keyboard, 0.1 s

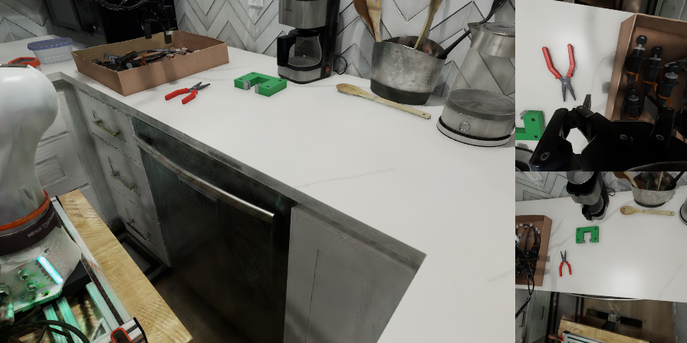R -312 254 1059, -4 100 -2, -81 -2 59, 84. Camera 392, -1 58 81, 100 2 0

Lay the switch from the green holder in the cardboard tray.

> d5 s5
